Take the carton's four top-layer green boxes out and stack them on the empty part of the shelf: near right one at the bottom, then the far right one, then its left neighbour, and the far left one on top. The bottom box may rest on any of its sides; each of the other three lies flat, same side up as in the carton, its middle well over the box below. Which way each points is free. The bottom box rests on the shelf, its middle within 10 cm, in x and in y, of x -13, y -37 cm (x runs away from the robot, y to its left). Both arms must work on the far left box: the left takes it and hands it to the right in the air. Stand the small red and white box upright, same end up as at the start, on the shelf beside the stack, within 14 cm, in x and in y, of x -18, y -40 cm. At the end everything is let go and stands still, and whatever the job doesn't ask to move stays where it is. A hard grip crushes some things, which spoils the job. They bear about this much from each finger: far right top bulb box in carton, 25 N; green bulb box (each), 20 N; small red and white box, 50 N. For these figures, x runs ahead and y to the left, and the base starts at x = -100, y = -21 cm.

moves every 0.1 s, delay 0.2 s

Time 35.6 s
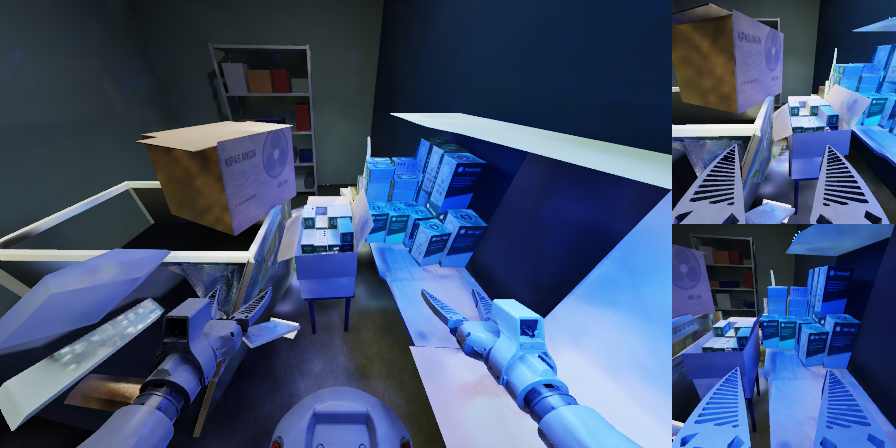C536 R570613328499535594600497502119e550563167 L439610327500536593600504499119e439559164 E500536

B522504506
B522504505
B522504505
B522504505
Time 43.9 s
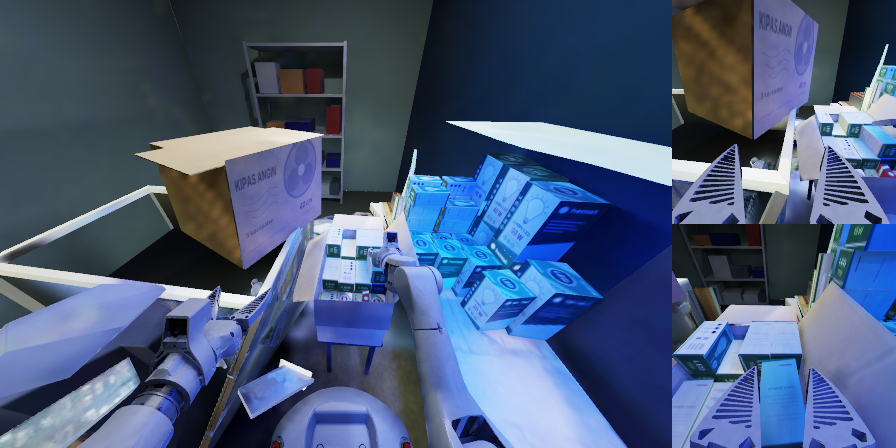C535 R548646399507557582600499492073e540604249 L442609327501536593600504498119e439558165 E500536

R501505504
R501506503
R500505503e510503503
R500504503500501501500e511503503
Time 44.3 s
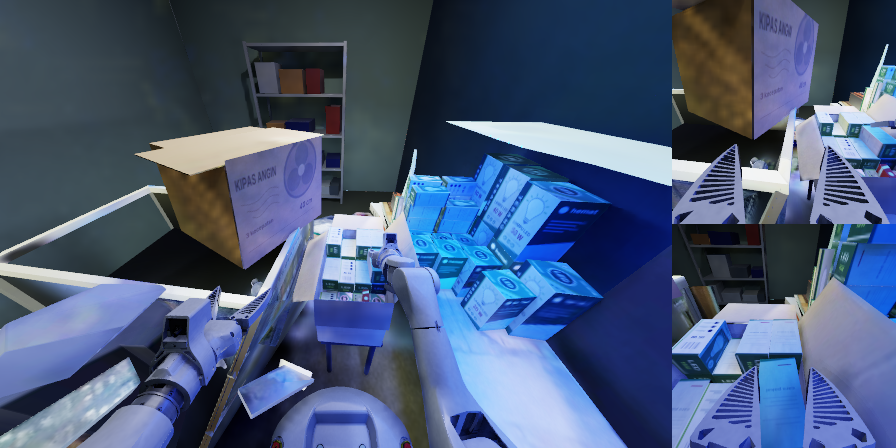C535 R549649401507557582600499492073e540604250 L442609327501536593600504498119e439558165 E500536

R503503503
R501503503
R500503502
R499501502
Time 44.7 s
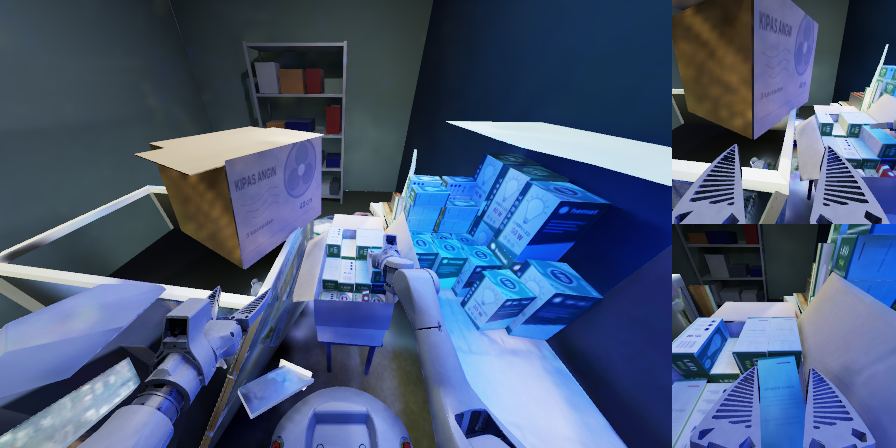C535 R549651401508557582600500491073e543605251 L442609327501536593600504498119e439558165 E500536

R499499501
R499499501
R499499501
R499499501
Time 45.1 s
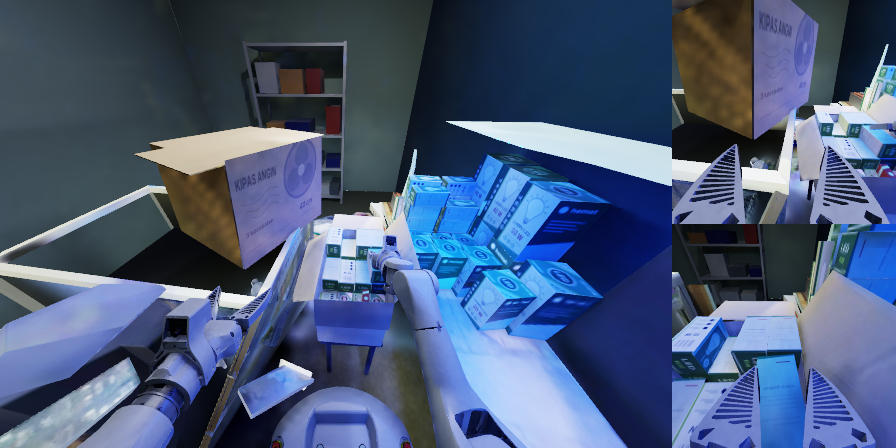C535 R549652402508557582600500491073e544605251 L442609327501536593600504498119e439558165 E500536

R499499501
R499499501
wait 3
R497501500500498500500
R496503500500495500500
R497504500500495499500
R499504500499496499500
R497504499499496500500
R500505499
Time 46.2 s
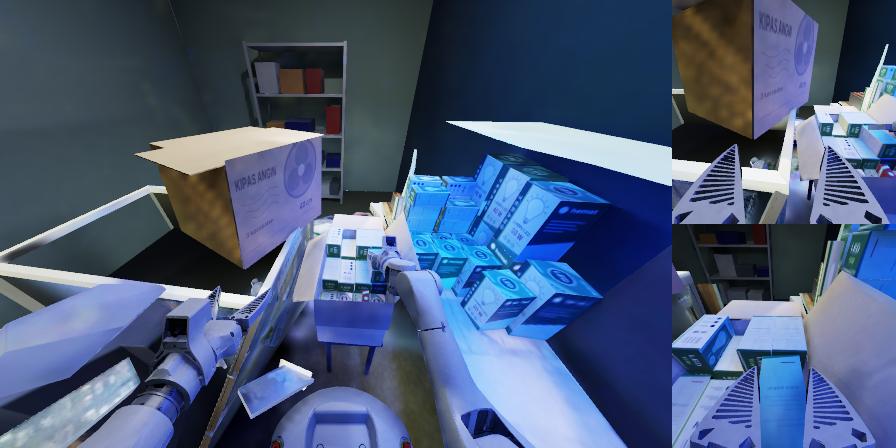C535 R547653402503557582600500497073e546606251 L442609327501536593600504498119e439558165 E500536

R502506499
R501507499500499500500
R501507499
R501509498
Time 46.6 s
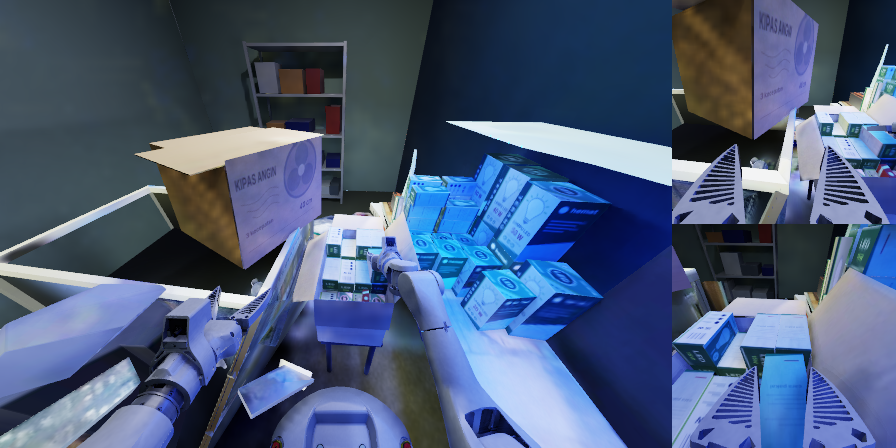C535 R546654402500557582600500500073e548606251 L442609327501536593600504498119e439558165 E500536

R501506498
R499505498499500499505
R497505498499500499505
R499506498
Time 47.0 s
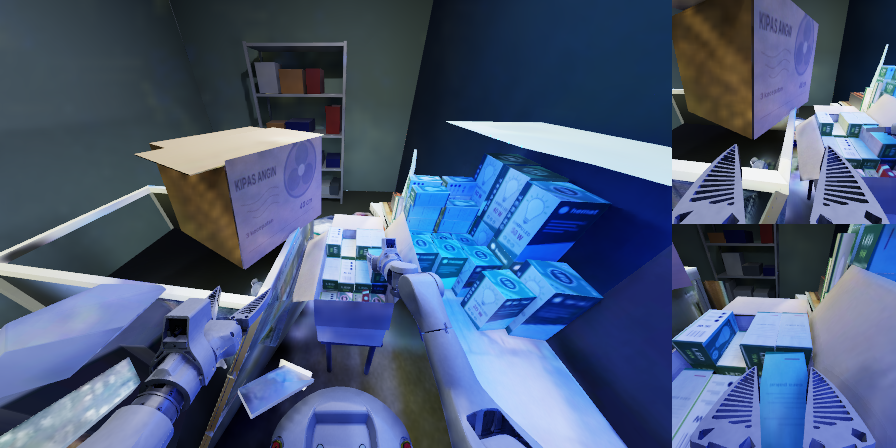C535 R546656402500557582600500501073e549607251 L442609327501536593600504498119e439558165 E500536

R502506499
R503505499
R502504499
R502504499
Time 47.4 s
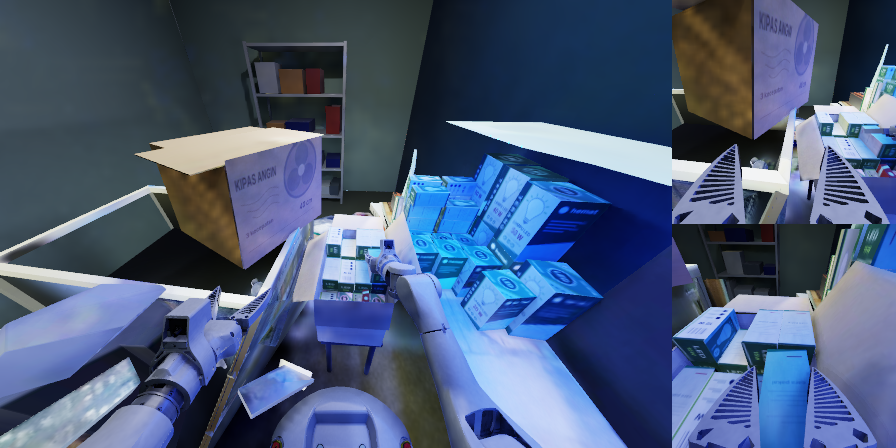C535 R545657402499557582600500501076e549607250 L442609327501536593600504498119e439558165 E500536

R502503498500500500495
R502503498500500500495
R503503498500500500495
R503503498499500499495
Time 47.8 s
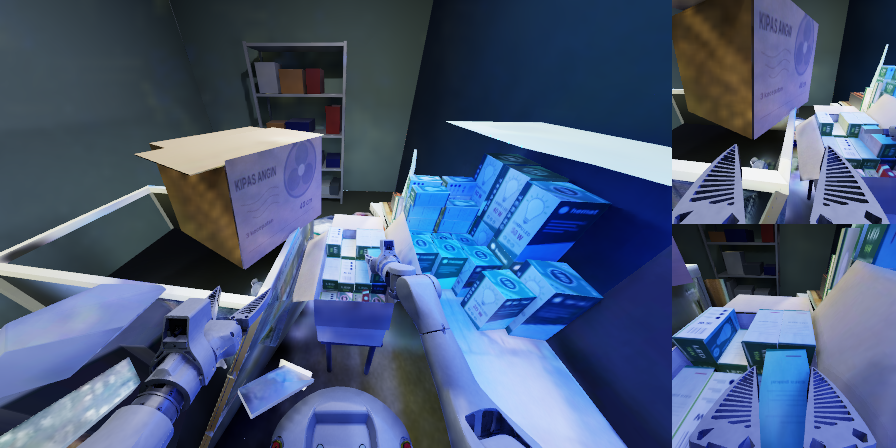C535 R545657402499557582600500501074e549607250 L442609327501536593600504498119e439558165 E500536

R502502498499501499495
R501502499
hold
hold
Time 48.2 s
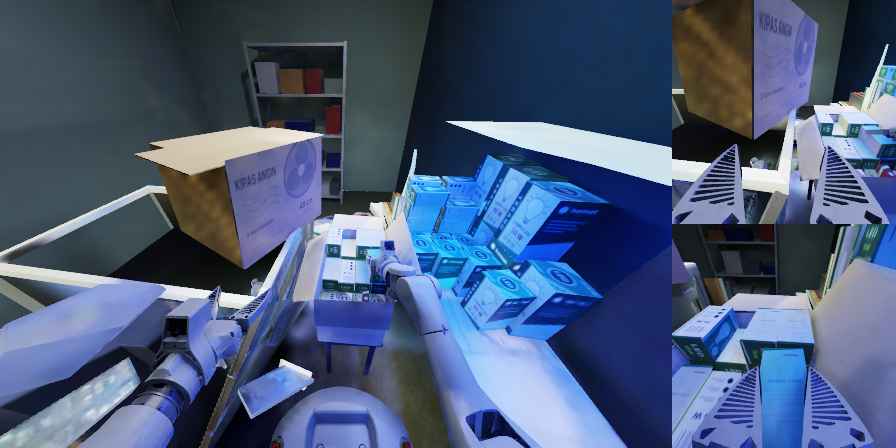C535 R546658402500557582600499501068e549607250 L442609327501536593600504498119e439558165 E500536

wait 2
R500500500500500500495
R500499500500500500495
R500499500500500500495
R500499500500500500507
hold
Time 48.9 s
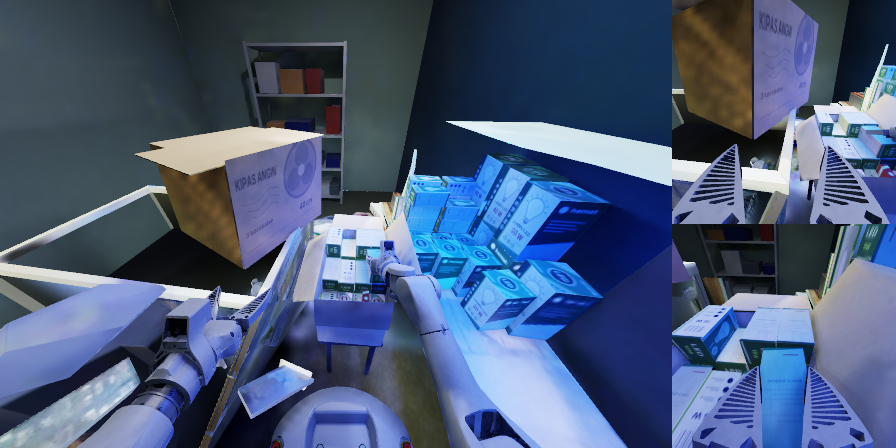C535 R546658402500557582600499500067e549607250 L442609327501536593600504498119e439558165 E500536

R500498500
R500488500
R500479500
R499459501503499501500
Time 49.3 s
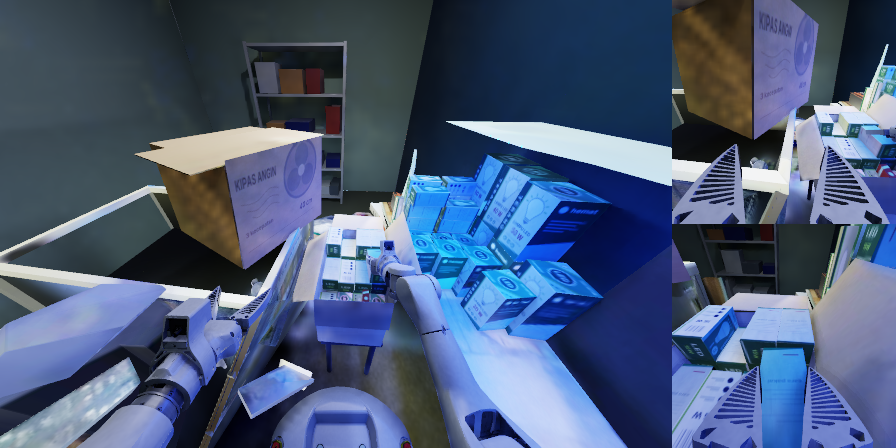C535 R546658401500558582600499501067e549607250 L442609327501536593600504498119e439558165 E500536

R498446500504498501500
R498448499504498501500
R497453499505498501500
R498473500503499500500
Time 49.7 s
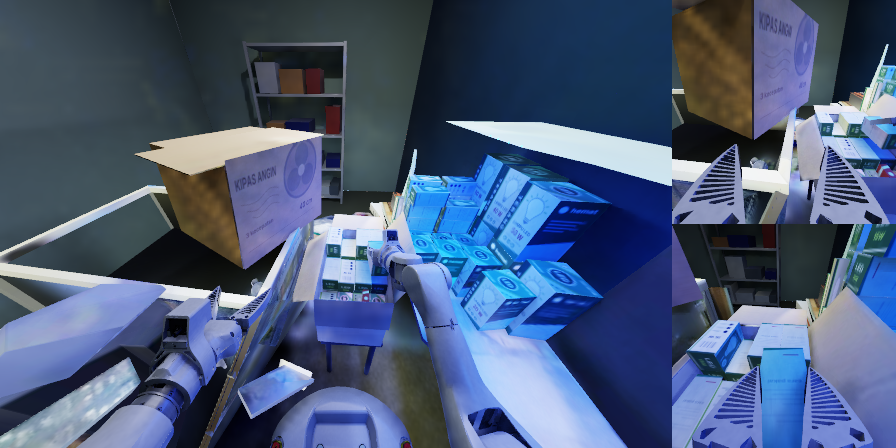C535 R545642401499556583600499502067e548606251 L442609327501536593600504498119e439558165 E500536

R498490501
R498496501
R499496502
R499497502
